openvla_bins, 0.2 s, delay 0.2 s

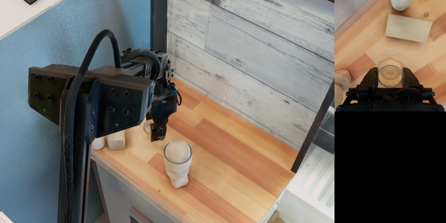R -22 27 760, -1 62 78, -22 -76 61, 39. Camera 659, 0 -62 -79

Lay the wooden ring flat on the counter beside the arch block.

125 134 136 126 128 129 0
